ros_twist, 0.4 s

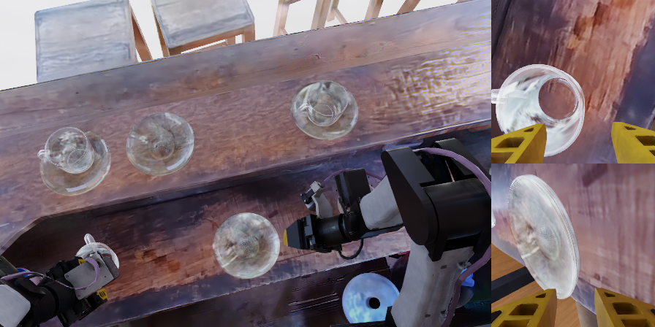R 212 -96 50, -1 73 -68, -1 -68 -73, 26. L 156 308 98, 32 -27 -91, -85 -51 -15, 46. Camera 50 17 940, 36 -3 -93, -8 -100 0

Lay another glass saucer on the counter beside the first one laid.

right_twist: {linear: {x: 0.001, y: 0.001, z: -0.001}, angular: {x: 0.00, y: 0.00, z: 0.00}}
right_gripper: {position: 0.027}
left_twist: {linear: {x: 0.000, y: 0.000, z: 0.000}, angular: {x: 0.00, y: 0.00, z: 0.00}}
left_gripper: {position: 0.047}
